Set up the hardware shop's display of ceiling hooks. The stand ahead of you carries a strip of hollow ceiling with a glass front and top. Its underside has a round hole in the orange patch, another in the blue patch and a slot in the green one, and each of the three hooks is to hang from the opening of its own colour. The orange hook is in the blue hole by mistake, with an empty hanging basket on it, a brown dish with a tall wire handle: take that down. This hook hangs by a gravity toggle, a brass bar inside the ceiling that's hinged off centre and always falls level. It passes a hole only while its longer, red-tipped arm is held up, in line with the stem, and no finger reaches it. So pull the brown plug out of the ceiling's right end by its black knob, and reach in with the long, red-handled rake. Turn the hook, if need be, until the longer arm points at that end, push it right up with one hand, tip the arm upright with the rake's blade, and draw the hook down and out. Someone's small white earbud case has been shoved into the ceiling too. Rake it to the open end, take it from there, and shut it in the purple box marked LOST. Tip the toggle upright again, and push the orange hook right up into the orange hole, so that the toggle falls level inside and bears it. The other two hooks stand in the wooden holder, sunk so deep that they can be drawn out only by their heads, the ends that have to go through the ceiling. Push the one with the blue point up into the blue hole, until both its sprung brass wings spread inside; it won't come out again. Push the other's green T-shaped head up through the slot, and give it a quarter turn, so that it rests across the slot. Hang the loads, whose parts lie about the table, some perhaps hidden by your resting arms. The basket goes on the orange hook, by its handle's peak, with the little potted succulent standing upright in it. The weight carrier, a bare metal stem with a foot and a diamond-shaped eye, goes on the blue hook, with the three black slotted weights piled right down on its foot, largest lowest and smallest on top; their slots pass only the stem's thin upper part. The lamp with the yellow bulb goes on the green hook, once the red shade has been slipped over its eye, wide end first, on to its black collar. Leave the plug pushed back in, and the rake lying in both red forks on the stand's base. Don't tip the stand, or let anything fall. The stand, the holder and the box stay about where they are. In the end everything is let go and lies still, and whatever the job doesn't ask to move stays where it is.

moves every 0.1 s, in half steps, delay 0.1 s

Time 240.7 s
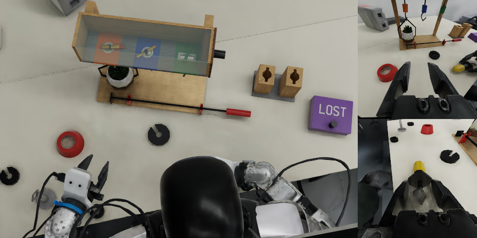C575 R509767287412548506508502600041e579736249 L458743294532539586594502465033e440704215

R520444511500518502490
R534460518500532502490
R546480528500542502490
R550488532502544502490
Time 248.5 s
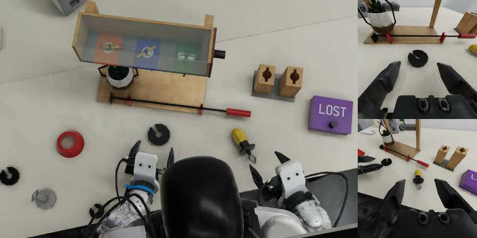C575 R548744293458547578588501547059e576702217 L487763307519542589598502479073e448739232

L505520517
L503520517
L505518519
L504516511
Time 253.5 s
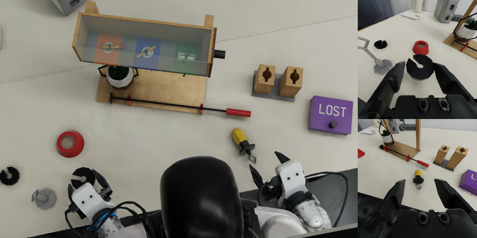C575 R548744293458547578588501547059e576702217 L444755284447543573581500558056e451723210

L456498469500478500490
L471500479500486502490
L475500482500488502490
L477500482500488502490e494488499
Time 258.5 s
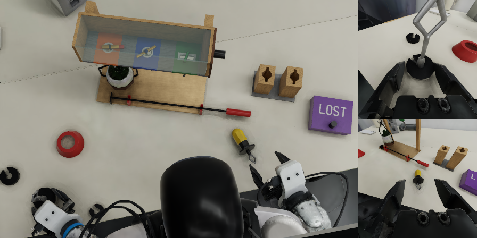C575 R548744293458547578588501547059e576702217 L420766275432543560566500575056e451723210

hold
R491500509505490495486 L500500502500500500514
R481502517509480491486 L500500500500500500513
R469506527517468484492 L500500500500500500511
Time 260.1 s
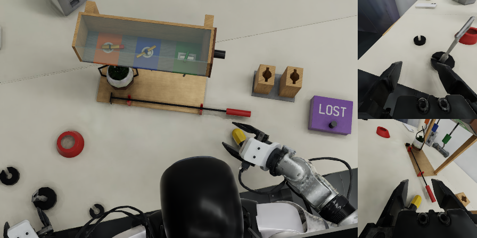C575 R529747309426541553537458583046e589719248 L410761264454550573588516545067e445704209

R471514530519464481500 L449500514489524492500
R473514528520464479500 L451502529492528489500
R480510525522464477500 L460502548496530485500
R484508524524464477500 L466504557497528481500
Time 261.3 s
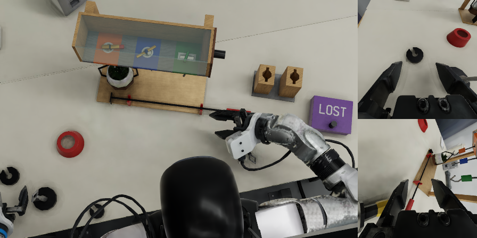C575 R522750314421557523465428560046e587721270 L402763281496559581600500505067e435711225

R513486506534472475500 L488492502
R513486506534470475500 L488492502
R513484508534470475500 L488492502
R515484510534472475500 L488492502
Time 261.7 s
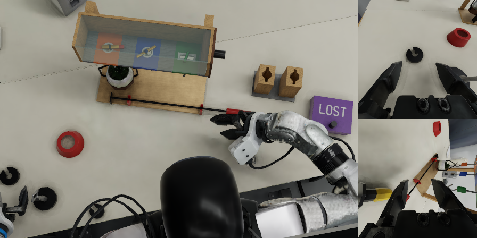C575 R524750313427565520445426539046e587717272 L402763281496559581600500505067e435711225

R515486508532472475500 L488492502
R515486508533472473500 L488494500
R517488509531472473500 L490494500
R517490507529470470500 L490494500
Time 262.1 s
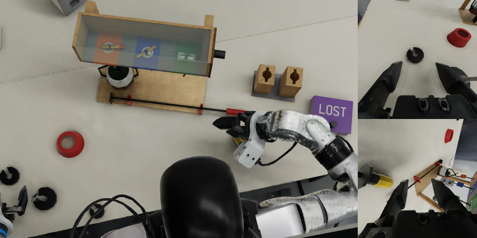C575 R526750312434573518429432517046e588715274 L401763281495559581600500506067e435711225

R519494507527472468500 L490494500
R519498507526472466500 L492494501
R521502505522474465500 L492494501
R523504506518474462500 L491494503
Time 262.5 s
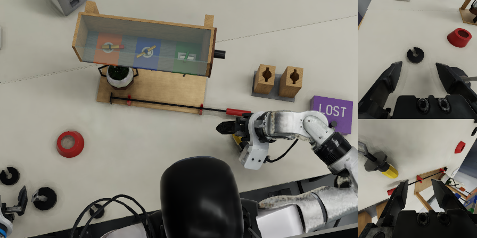C575 R529751311446582518416446494046e587712276 L401763281495559581600500506067e435711225

R525508506516476462500 L491494503
R525508506516476462500 L490494500
R523510506514476462500 L490494500
R523508508514476462500 L490494500
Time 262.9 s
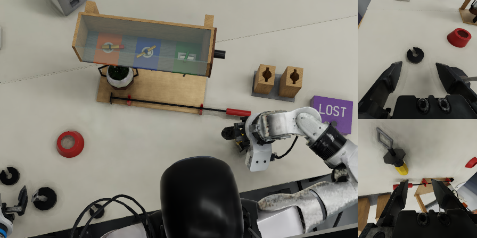C575 R533754310462591517409467477046e586711280 L401763281495559581600500506067e435711225

R515504508512484474500 L492494501
R515502508512488478500 L492494501
R515500510511488480500 L492494501
R514500512512486478500 L492494501
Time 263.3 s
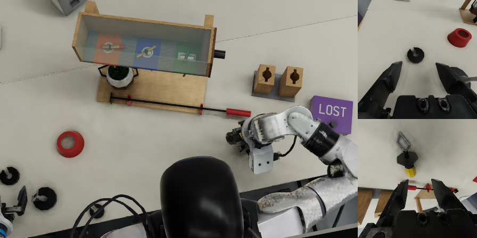C575 R536756309477596517408483466046e584711282 L401763281495559581600500506067e435711225

R510498512511490483500 L492494501
R508498511511490483500 L492494501
R510498514511490480500 L494496501
R508494513511490483500 L496498499
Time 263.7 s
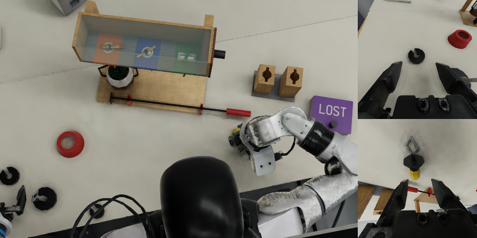C575 R538758308486597518409495458046e583712284 L400762281494558581600500507067e435711225

R506492513508496491500e496484510
R502490514507500497500e499482506
R499488516508502499500
R497490516506502501500
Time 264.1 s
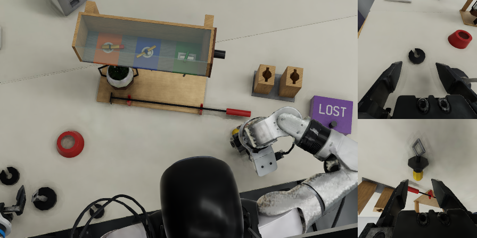C575 R539759308492598519411501455046e582711285 L400762281494558581600500507067e435711225

R497488518508502501500
R499488518506502501500
R499488518508502501500
R497488518506502501500
R499488518506502501500
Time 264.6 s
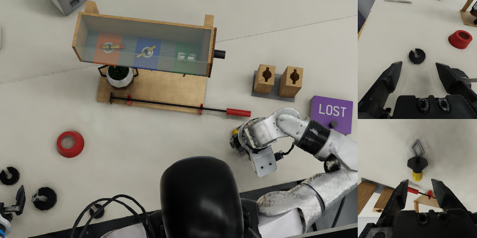C575 R539759308491598519411501455046e582710285 L400762281494558581600500507067e435711225

R499488516506502501500
R499488516506502501500
R499488518508502501500
R499488516506502501500
R499488518506502501500 L498510514
R497488516506502501500 L496518526
R499488518506502501500 L498526528
R497488518508502501500 L501526508
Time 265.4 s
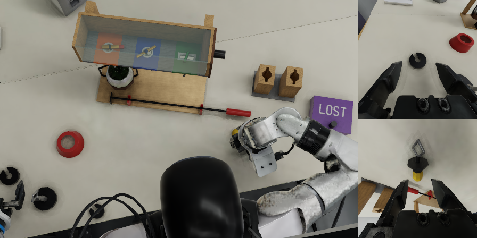C575 R539759308492598519411501455046e582710285 L399763285494556582600500507067e435713227

R497488516506502503500 L501524504
R497488518508502501500 L501520508
R497486516506502501500 L502518514
R499486518506502501500 L500520510
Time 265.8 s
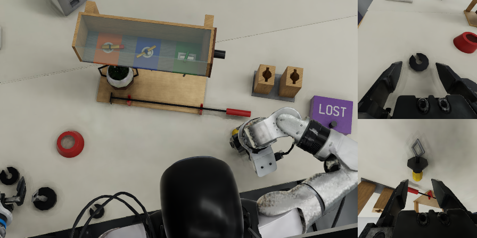C575 R539759308491598519411501455046e582710285 L399765287493557582600500508067e435716229

R499488516506502501500 L502518511496504499500
R497488516506502503500 L502518511
R497488516506502501500 L503516507
R497488516506502501500 L506512503
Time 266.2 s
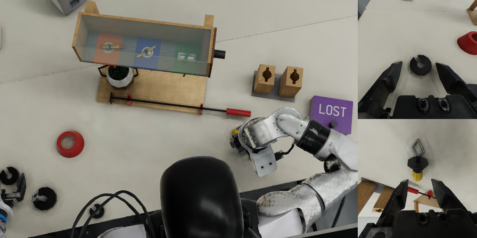C575 R539759308491598519411501454046e582710285 L398767289493558581600500508067e434718231

R499488516506504501500 L506508501
R497488516506502501500 L506506501
R497488516506502501500 L506504503
R497488516506502501500 L506504503
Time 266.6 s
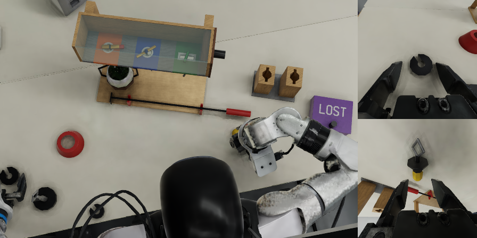C575 R539759308492598519411501455046e582710285 L398768289493558581600500508067e434719232

R497488516506502503500 L506504503
R497488516506502503500 L506502503
R497488516506502501500 L506502503
R499486518508502501500 L508502503
R499486518508502501500 L508502503
R499486518508502501500 L506502503
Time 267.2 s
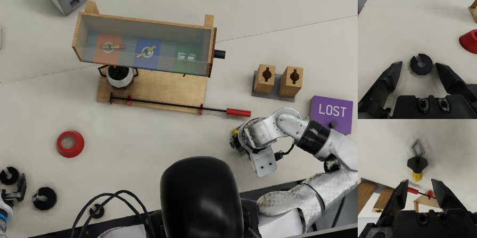C575 R539759308491598519411501454046e582710285 L398768289494558581600500508067e434719232

R499488518506502501500 L505502505
R499488518506502501500 L504502503
R499488518506502501500 L504504501
R497488518508504501500 L504502503
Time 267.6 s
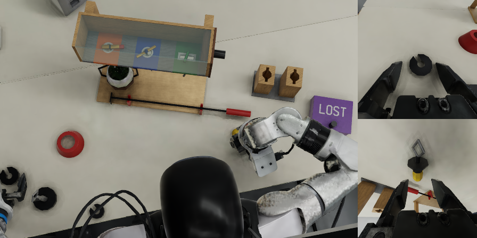C575 R539759308491598519411501454046e582710285 L398768289494558581600500508067e434719232

R497486518508504501500 L506502503
R498488514506502501500 L506502503
R498490512 L508502503500504500460
R498490512 L506502503500504502460
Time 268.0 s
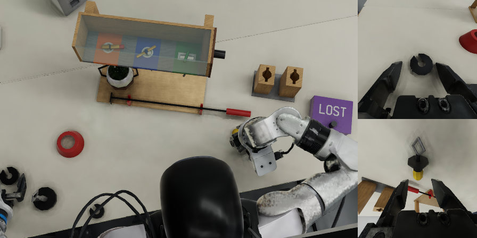C575 R539759309491598520411501455046e582710285 L398768289493559581600500508060e434719232

R498490512 L506502503500504500460
R498490512 L506502503500502500460
R498492512 L506502503500502500460
R498492510 L507502505500502500460
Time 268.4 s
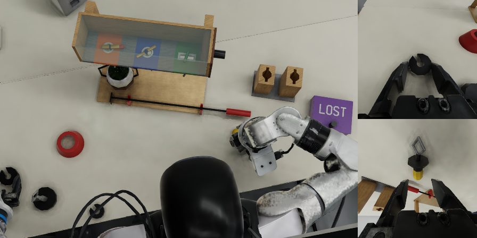C575 R539758309491598520411502455046e582710286 L398768289494559581600500507044e434719232

R498492512 L505502505
R498492512 L505502505
R498492512 L504502503
R498492510 L506504501
R498492510 L506504501
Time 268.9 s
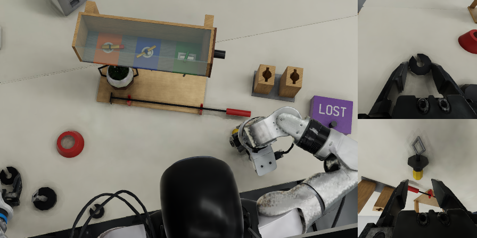C575 R539758309491598520411502455046e582710286 L398768289494558581600500507044e434719232

R498492510 L506502503
R498492510 L506502503
R499492508 L506502503
R499494506 L504502503
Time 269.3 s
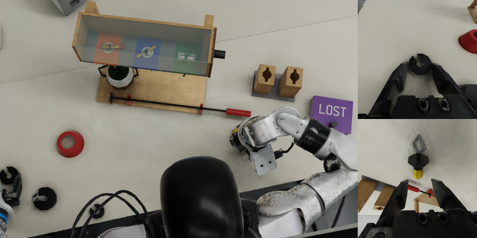C575 R539758309491597521411502455046e582710286 L398768289494558581600500507044e434719232

R499494506 L504502503
R499494506 L506502503
R499494506 L504502501
R499494508 L506502503
R499496506 L506502503
R499496504 L506502503
R499498504 L504502503
